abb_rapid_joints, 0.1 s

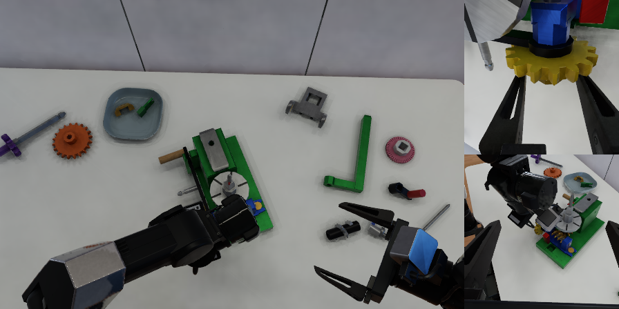R joints 21 61 -58 13 43 -11, 188 -138 303, 41 88 -23, 90 -43 -1, 96. L joints -58 116 -94 60 25 13, 250 76 72, 37 8 -92, -86 -34 -38, 46. Camera 71 4 894, 38 1 -93, 3 -100 0
T_ROB_R: MoveAbsJ [21.3,60.6,-58.5,12.7,42.8,-11.1], vmax, fine, tool0;
T_ROB_R: g_MoveTo 96.1;
T_ROB_L: MoveAbsJ [-58.4,115.7,-93.7,59.8,25.4,12.8], vmax, fine, tool0;
T_ROB_L: g_MoveTo 46.2;

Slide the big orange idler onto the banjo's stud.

T_ROB_R: g_MoveTo 97.2;
T_ROB_L: MoveAbsJ [-60.7,115.7,-101.6,68.5,25.8,10.4], vmax, fine, tool0;
T_ROB_L: g_MoveTo 46.9;
